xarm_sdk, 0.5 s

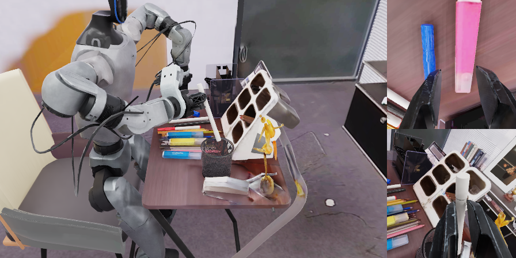R 255 -103 246, 55 81 -19, 79 -43 44, 10. L 161 272 39, -1 2 -100, 43 90 1, 33. Camera 295 -835 654, -7 82 -57, 100 8 -1
right.set_servo_cartesian([255.3, -102.7, 245.5, 113.8, -61.5, 124.5])
right.set_gripper_position(105)
left.set_servo_cartesian([161.1, 271.6, 39.1, 179.4, -1.1, 154.8])
left.set_gripper_position(337)

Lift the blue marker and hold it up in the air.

right.set_servo_cartesian([272.9, -108.5, 245.3, 138.6, -75.2, 87.0])
right.set_gripper_position(0)
left.set_servo_cartesian([167.4, 246.0, 39.8, 180.3, -0.6, 153.5])
left.set_gripper_position(297)
